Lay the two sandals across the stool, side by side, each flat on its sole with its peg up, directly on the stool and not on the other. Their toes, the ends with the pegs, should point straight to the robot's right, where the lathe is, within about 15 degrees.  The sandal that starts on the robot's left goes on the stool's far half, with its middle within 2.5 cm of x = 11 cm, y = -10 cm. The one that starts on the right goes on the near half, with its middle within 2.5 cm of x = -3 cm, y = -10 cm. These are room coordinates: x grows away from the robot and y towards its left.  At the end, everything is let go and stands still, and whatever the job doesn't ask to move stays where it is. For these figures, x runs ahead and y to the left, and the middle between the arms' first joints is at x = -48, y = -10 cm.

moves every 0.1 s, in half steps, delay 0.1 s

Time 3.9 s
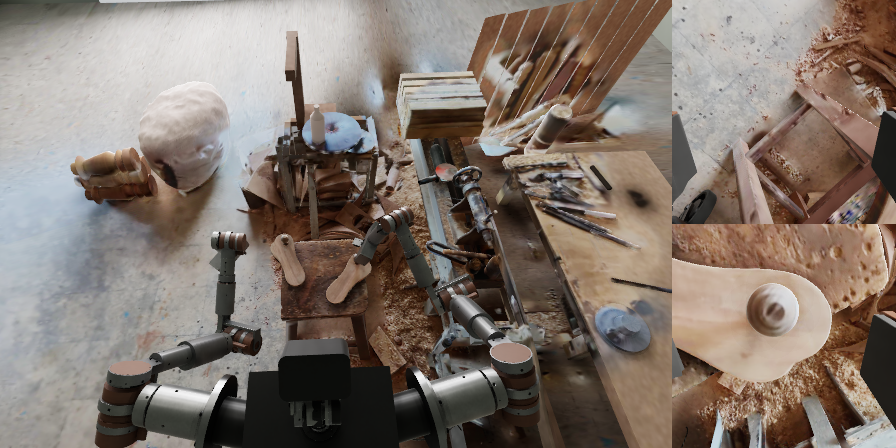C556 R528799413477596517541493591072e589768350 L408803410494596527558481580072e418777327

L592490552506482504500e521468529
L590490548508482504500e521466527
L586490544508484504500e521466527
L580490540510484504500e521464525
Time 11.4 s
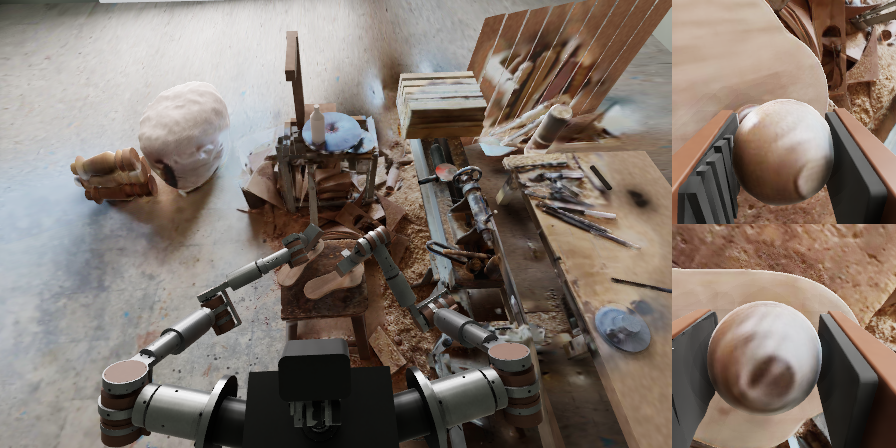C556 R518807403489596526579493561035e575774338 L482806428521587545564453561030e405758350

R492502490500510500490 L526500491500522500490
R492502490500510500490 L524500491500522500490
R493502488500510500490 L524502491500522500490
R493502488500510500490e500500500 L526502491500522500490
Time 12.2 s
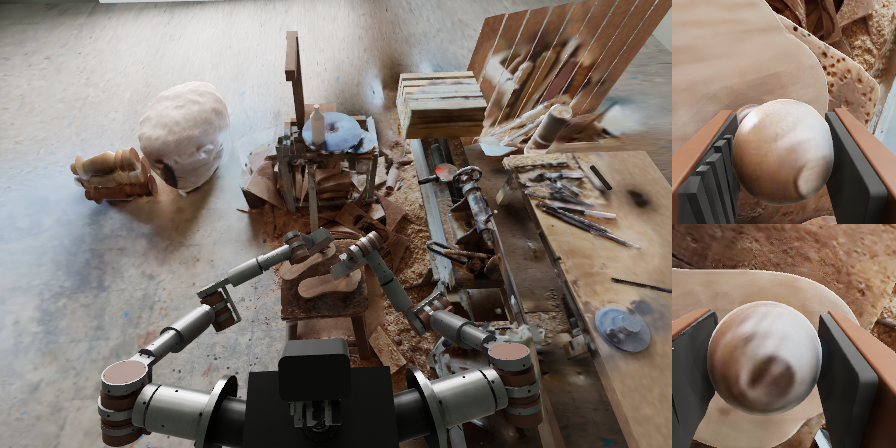C556 R515807398494596527588492547035e571775336 L493806424535587535581453536030e406754352

R493502488500510500490 L526502491500522500490
R493504488500510500490 L524502491500522500490
R492504490500510500490e504498504 L524502491500520500490
R492504492500510500490e508496508 L522502491500520500490
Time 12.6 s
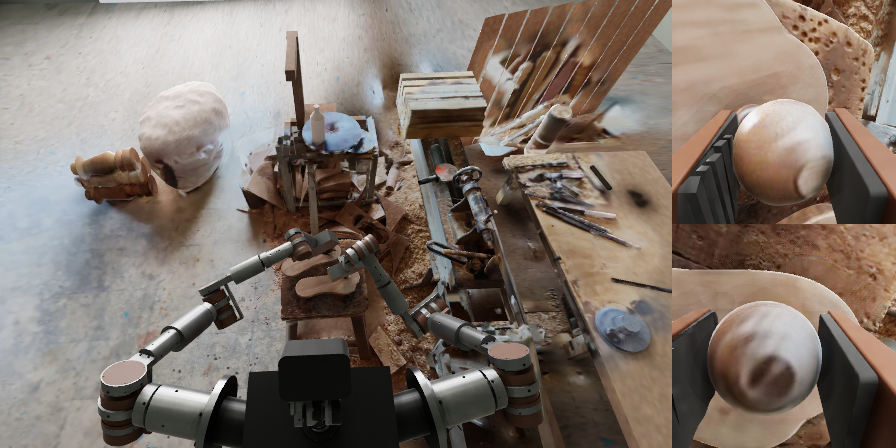C556 R513808395496596527592493540035e569775334 L498807422540587529586453522030e408752353

R496502494500508500490 L520502493500518500490
R496504492500506500490 L518502495500514500490
R496504494500506500490 L518504495500514500490
R494504494500506500490 L516504495500514500490
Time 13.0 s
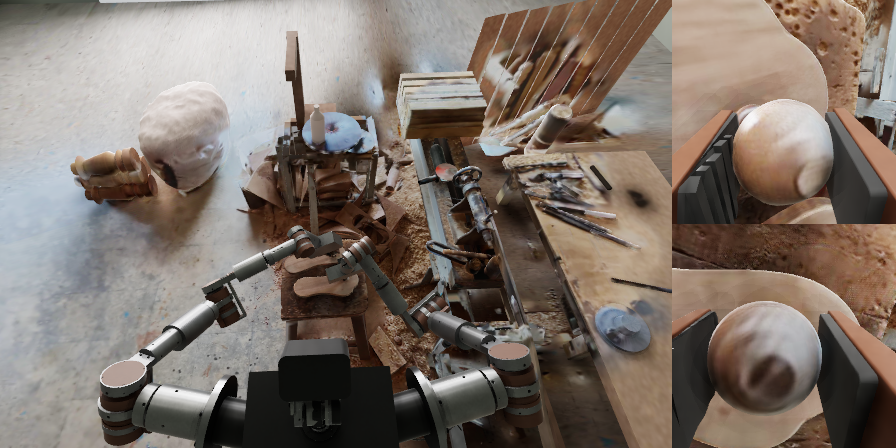C556 R512809394497596528594493534035e569775334 L503808420543587523588454510030e411749354

R496506494500506500490 L514504495500512500490
R496506494e510498508 L512504495500510500490
R496506494500504500490e513496513 L512506495500508500490
R500506500 L510506496500508500490
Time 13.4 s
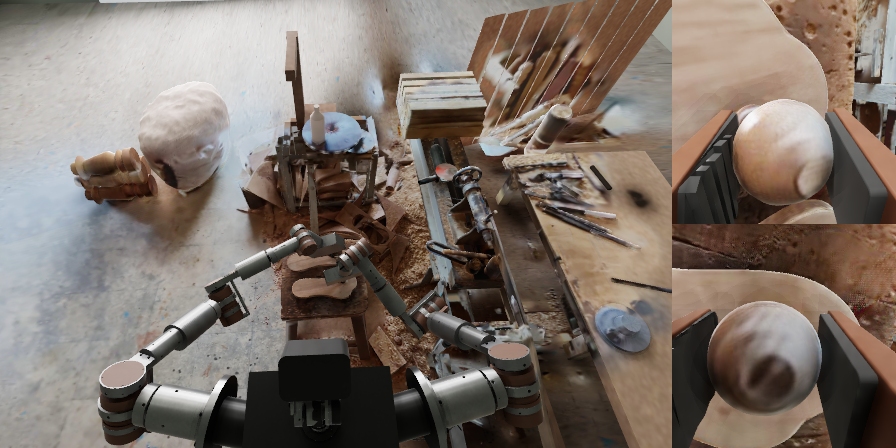C556 R511810392498596527595493530035e569775334 L505809419545587520589454503030e414748354

R498508498500504500490 L508506496500508500490
R498506496 L508506496500506500490
R498506496500502500490 L508506496500506500490
R498506498 L508504498500506500490
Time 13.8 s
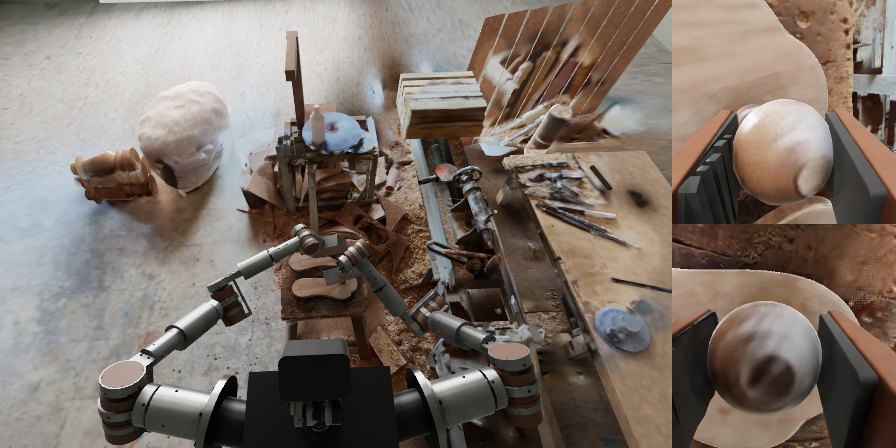C556 R511811392499596528596493528035e570775334 L507811418546587517589454498030e416747354

R498506498500504500490e510496510 L506504498500506500490
R500504498e511494513 L506504498
R502502500 L504504498500504500490
R500504498 L504504496
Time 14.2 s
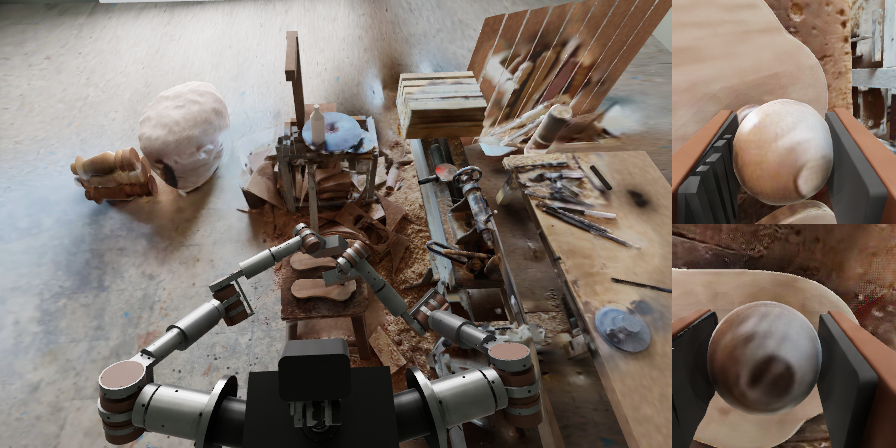C556 R510812391500596528596493526035e571775335 L508811418546587515589454494030e418746354

L504502498
R500502500 L502502500498502500490
R500504500500502500490 L502504500
R500506500e510496510 L502504500
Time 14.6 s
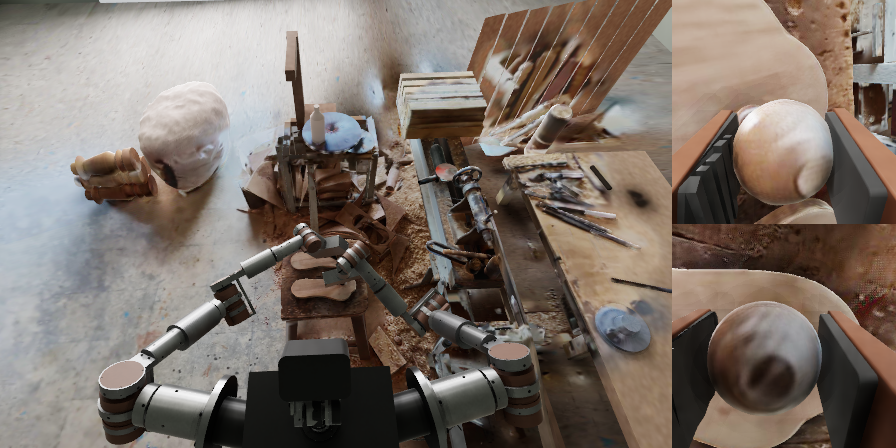C556 R510813391500596528596493526035e571775335 L509812417546587514589454493030e419745354

R498506500e511494513 L502504498
R502504502 L500504500
L500504500500502500490
R500504500 L502506498
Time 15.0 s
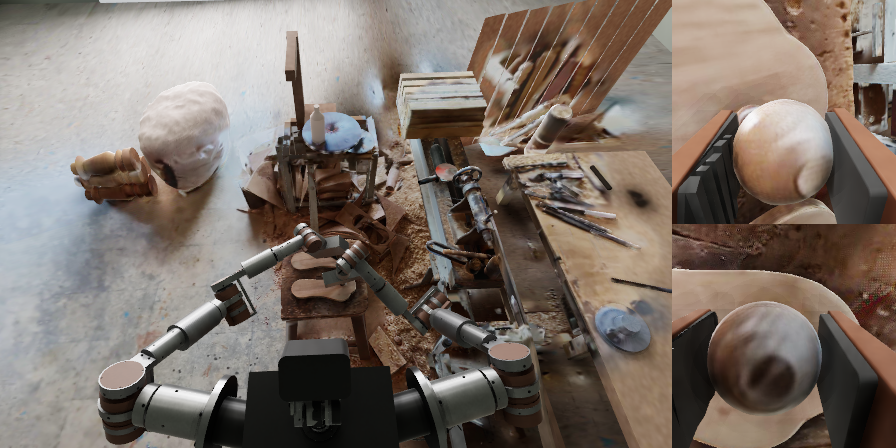C556 R510814391500596528597493525035e572774336 L509813417546587514589454493030e420745353

R500506500 L502506498
R500506498 L502504500
R500504498 L502504500
Re506496508
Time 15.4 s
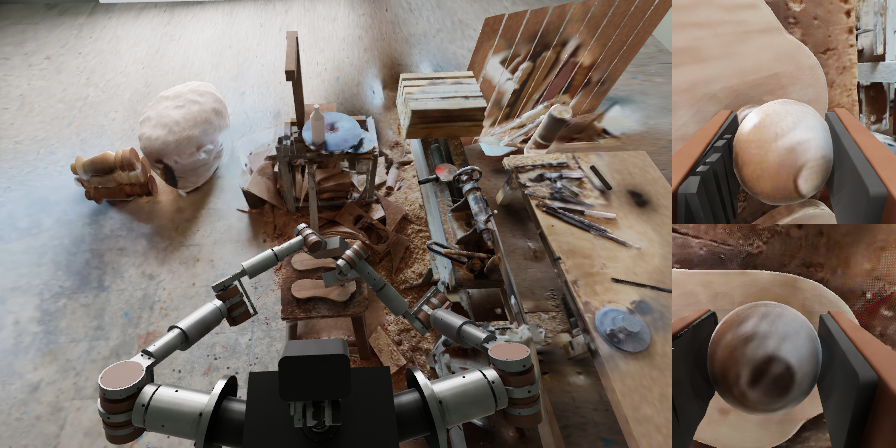C556 R510815391500596528597493525035e573775336 L510814417547587514588454493030e420745353

Re506494508
hold
hold
hold
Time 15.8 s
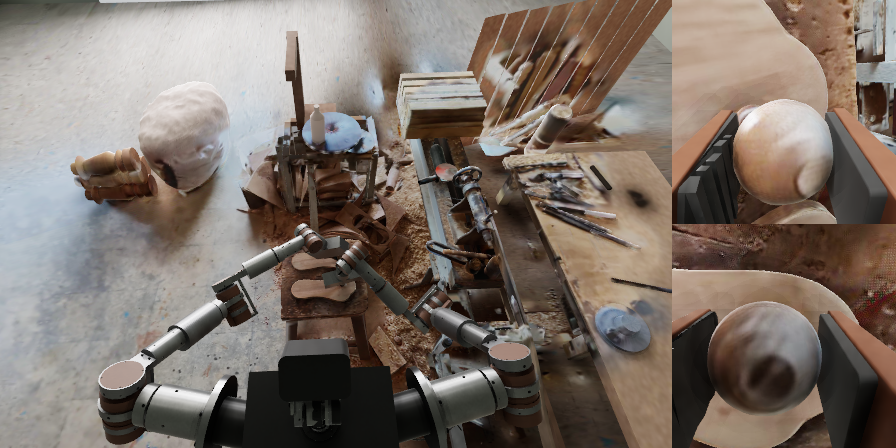C556 R510815391500596528597493525035e573774337 L510814417547587514588454493030e420745353

R500500502500502500523 L500500500500502500520
R500500500500502500523 L498500500500502500520
R500500500500500500518 L500500500500500500516
hold
hold
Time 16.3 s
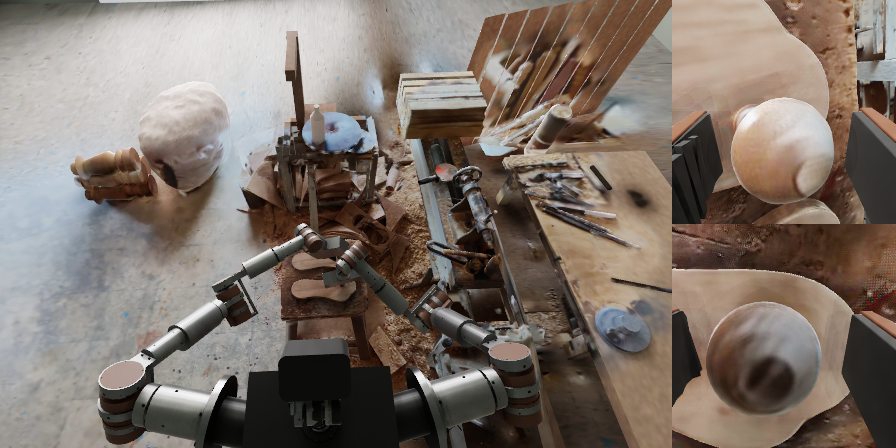C556 R510815391500596528597493524057e573774337 L510814417547587513588454492050e420745353

hold
R500480494 L488482497
R499460488 L478462495
R497434482 L466442493
R497418478 L460428490
R497424482 L462436494
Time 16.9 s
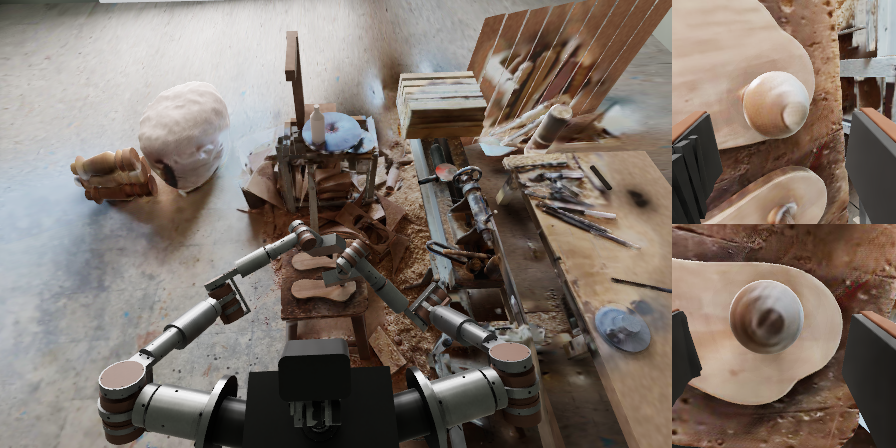C556 R511805388501596528597492524057e572772339 L505804415547587513588454492050e413746355

R497438486 L468446495
R498466492 L482470497
R498490500e504492510 L496492502
Re506494508
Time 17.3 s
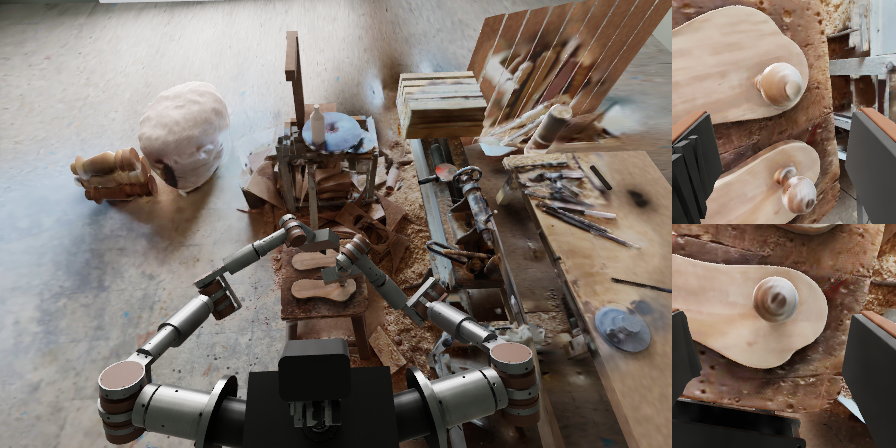C556 R510795385500596528597493524057e569768341 L500795414547587513588454491050e406745357

hold
hold
hold
hold
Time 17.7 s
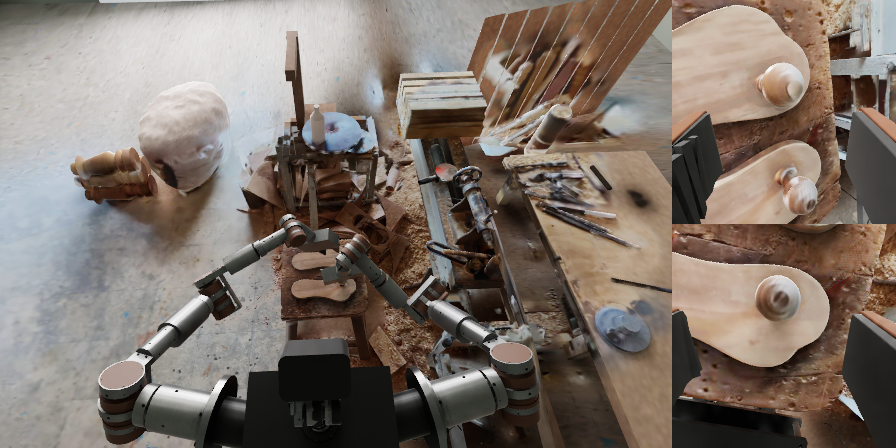C556 R510795385500596528597493524057e570768342 L500795414547587513588454491050e406745357

hold
hold
hold
hold
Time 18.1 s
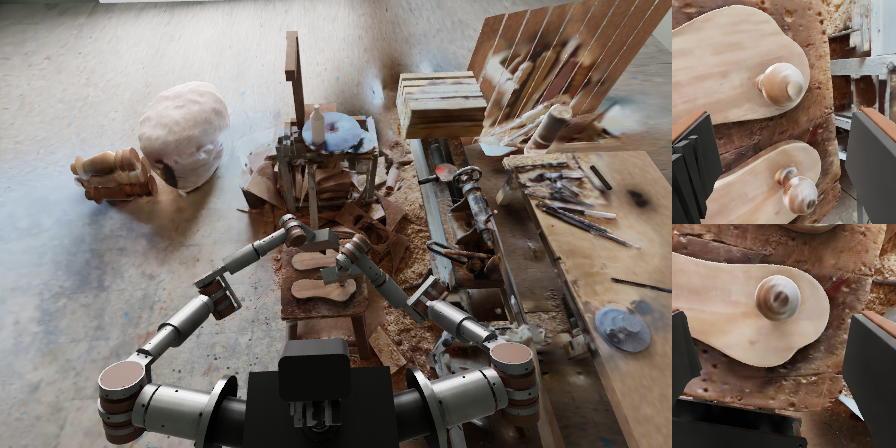C556 R510795385500596528597493524057e570768342 L500795414547587513588454491050e406745357

hold
hold
hold
hold
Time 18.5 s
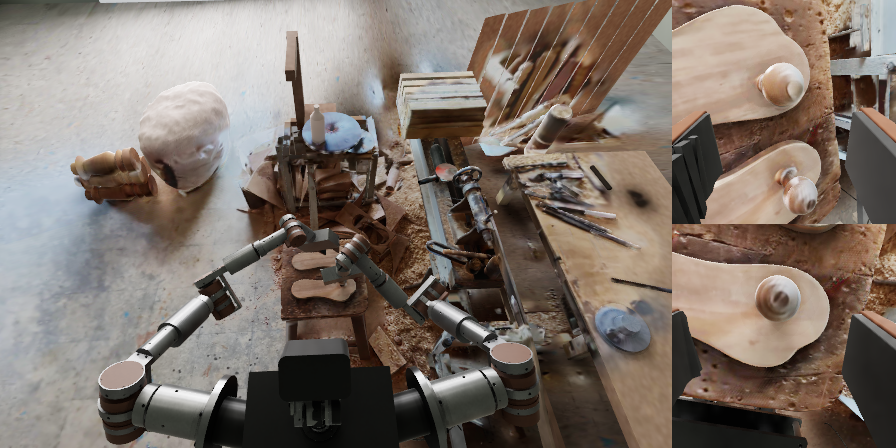C556 R510795385500596528597493524057e570768342 L500795414547587513588454491050e406745357

hold
hold
hold
hold
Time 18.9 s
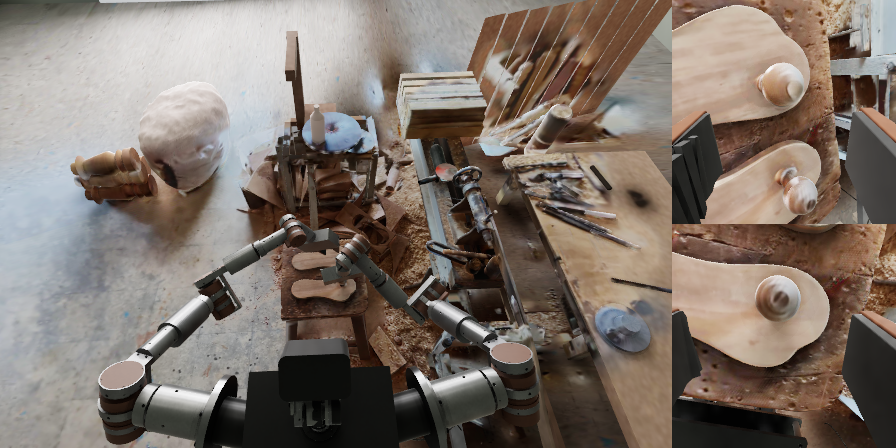C556 R510795385500596528597493524057e570768342 L500795414547587513588454491050e406745357

done
